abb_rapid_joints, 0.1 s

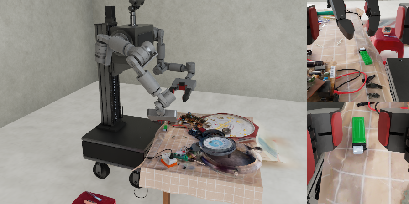R joints -12 68 -52 -59 13 -54 46, 375 -150 70, -19 80 -57, 97 23 0, 55. L joints -85 -79 96 -95 -91 83 90, 384 53 186, 0 -99 -17, -100 1 -5, 106. Torso joints 413. Base. Camera 954 -1813 861, -35 87 -34, 93 37 0
T_ROB_R: MoveAbsJ [-12.1,67.6,-51.9,-58.7,13.3,-54.0,45.7], vmax, fine, tool0;
T_ROB_R: g_MoveTo 55.5;
T_ROB_L: MoveAbsJ [-84.9,-78.6,96.0,-95.3,-91.0,82.6,90.1], vmax, fine, tool0;
T_ROB_L: g_MoveTo 106.0;
Set_torso [412.9];
Set_base [0.0,0.0,0.0];

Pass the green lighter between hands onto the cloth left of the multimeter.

T_ROB_R: MoveAbsJ [-15.7,69.8,-50.7,-53.9,12.6,-54.8,45.2], vmax, fine, tool0;
T_ROB_R: g_MoveTo 45.6;
T_ROB_L: g_MoveTo 105.8;
